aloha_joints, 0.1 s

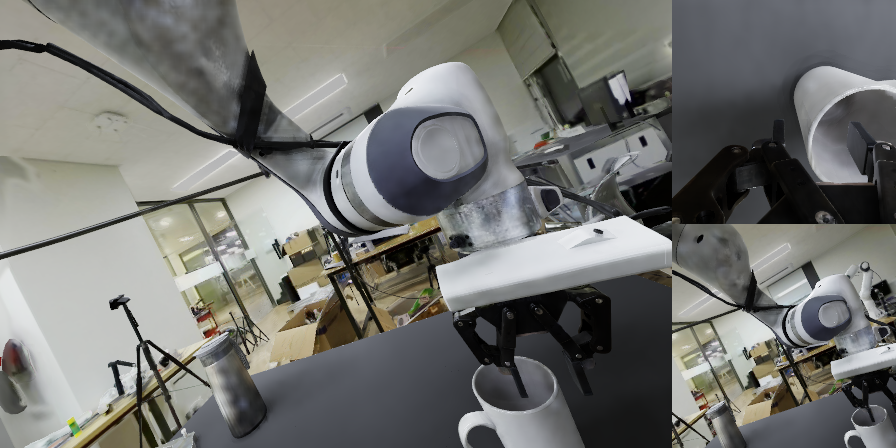R joints -23 35 -12 -112 17 142 -43, 499 -334 120, -1 7 -100, 6 100 7, 50. Camera 204 -303 375, 94 34 0, 31 -84 -44
[-0.401, 0.617, -0.203, -1.955, 0.295, 2.487, -0.758, 0.57]

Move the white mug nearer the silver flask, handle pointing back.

[-0.409, 0.651, -0.193, -1.947, 0.307, 2.533, -0.769, 0.12]
